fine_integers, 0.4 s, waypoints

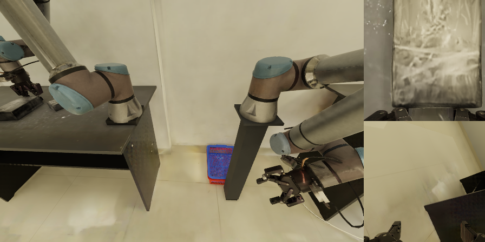R -269 -280 559, 1 77 -64, 45 57 69, 87. L 146 896 746, 0 0 -100, -9 100 0, 54. Camera -566 1 1115, 80 5 -59, 4 -100 -3
-26882,-27952,55922,-6243,-26147,-12307,8742,14647,89582,74595,1384,-31379,58,5377

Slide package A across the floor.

-26887,-27953,55925,-6246,-26146,-12305,8749,10979,89298,74702,1626,-31367,64,5413
